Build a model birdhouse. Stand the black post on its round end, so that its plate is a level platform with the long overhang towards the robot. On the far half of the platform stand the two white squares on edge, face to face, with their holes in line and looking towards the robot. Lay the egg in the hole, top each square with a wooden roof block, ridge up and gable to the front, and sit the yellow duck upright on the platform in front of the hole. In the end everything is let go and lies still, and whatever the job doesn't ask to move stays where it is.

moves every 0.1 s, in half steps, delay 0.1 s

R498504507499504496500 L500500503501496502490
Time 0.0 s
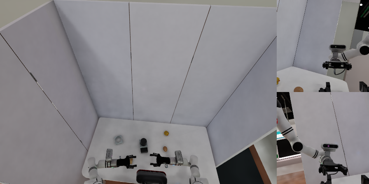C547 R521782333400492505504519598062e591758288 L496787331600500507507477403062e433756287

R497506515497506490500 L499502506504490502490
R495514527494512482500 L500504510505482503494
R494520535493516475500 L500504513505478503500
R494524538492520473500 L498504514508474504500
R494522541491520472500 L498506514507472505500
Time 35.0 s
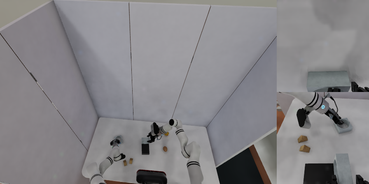C547 R520795378446584501501500600042e578721328 L442835393481574564404499473028e430748302

L501500502502502499471
L499500498500500500485
L497500500500500500493
L500500500500500500493
L500500500500500500493
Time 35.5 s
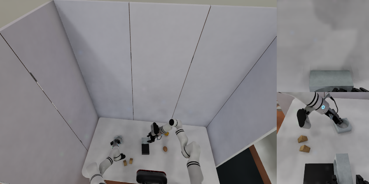C547 R520795378446584501501500600042e578721328 L442835393482574565404499473008e429747302

L500486500
L500474500
L497456500
L494446499
L496458501
L496476501
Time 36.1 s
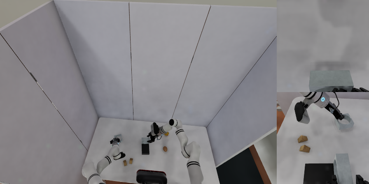C547 R520795378446584501501500600042e578721328 L442825393482574565404500473008e426745302

L497490500
hold
hold
hold
R503496500 L508496497502504503493
R504492499 L515492493506508508493
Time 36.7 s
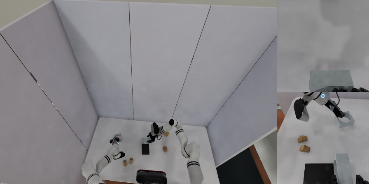C547 R520795378446584501500500600042e579721328 L443823393482573565403499474008e425745301

R512484499 L529488488510514515493
R517480499 L539484482513518520493
R521480501 L546482481516522523493
R520478500500504500500 L545484480515522526493
R524486499499510498500 L545484480516522523493
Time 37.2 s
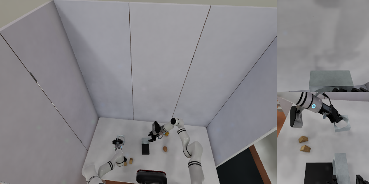C547 R522790379446584501501499600042e583721327 L451819389480561577402482490008e427749297

R532494498499514498500 L547486479516524523493
R537504499499520496500 L542486479516522523493
R541512501501524494500 L544486481516522523493
R542516498501526494514 L544488481516524523493
R542516498501528494514 L542488479516524523493
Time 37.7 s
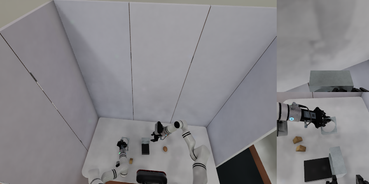C547 R530790378450586512523499597051e594726322 L464815384488544589409459508008e431753293

R540518496501526494508 L541486478516522523493
R538520496501526494500 L541484478516522520493
R535520493499528493500 L540480476516524520493
R533520490501526494500 L537478476516524523493e501512466
R531522488501526494500e518528471 L536474477516522523493e499512460
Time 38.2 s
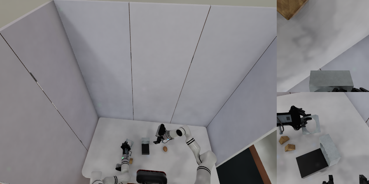C547 R538794377458588524546497589055e602731315 L474809378500528596423439518008e432755290

R531526488499528496500e513528472 L536476474516522520493
R526526485499526496500 L539470475516524520493
R528528483499526493500 L534466476516524523493
R526526485501526494500 L533462477517522522493e482500464
R525528483501524494500 L534460478516522520493e481502456
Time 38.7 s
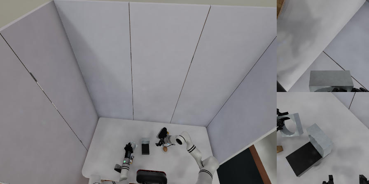C547 R543799374468589533565495576055e605736309 L483801373515516598440423522008e429755285

R526528482498526494500 L536464477515524519493
R526528482498526494500 L535462480518524519493
R528526483501526494500 L539466482517524522493e482494484
R528528481501526494500 L542466485518524519493e486496478
R526528482501526494500 L540476484516522520493
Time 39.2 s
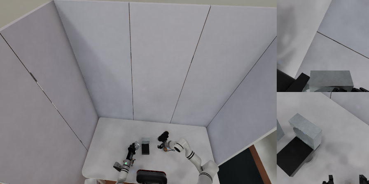C547 R551806370482590540583492555055e604743303 L494791367535505593462410520008e425754281

R526526482498526494500 L543480487517522522493
R526526482498526494500 L548486490518524519493
R526524482501526494500 L551490493518526519493e502500499
R525526480501526494500 L553496496516524520493e506504495
R524524481499524496500 L548506496516520520493
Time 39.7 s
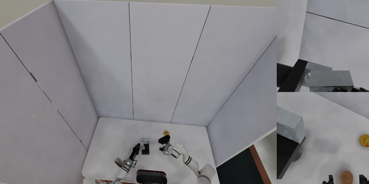C547 R556811366495590543593488536055e602747300 L505788365552500585481403512008e424753282

R514516489498514497500 L534504498511514511493
R511512491500512497500 L528502501509512508493
R514512492500514497500 L530504499509512508493e512506499
R511512489499510498500 L530502499509512508493e512508493
R511510491499510498500 L523506497506508508493
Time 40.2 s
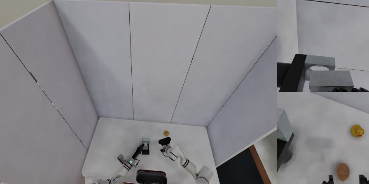C547 R559814364502590543596486524055e599751297 L513789365562498579492400504008e427754284

R511510491499508498500 L516506498504506505493
R508508494500506497500 L517502499504506505493
R509508493500506497500 L516502500504506505493
R508508494499506498500 L517502499504506505493
R509508493499508498500 L517504499504506505493e510506497
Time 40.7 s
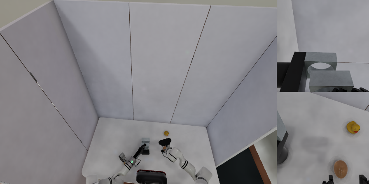C547 R561816363506590543597485518055e598752296 L516790366565498576496400501008e428754285

R506504495 L514504499502504503493e509506493
R503504495 L504504499
R505502496
R503502498
R503502498
R503502498
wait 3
R501512504
R502526509500502500500
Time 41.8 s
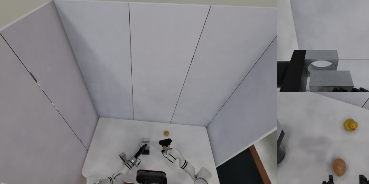C547 R562817363508590543598484516055e597753296 L517791365567498575498400500008e430755286

R501540514500504500500 L501504507
R499550518 L501508514
R498546520 L501512524503500498493
R498538520498500501500 L503512530
R497528515 L506508523
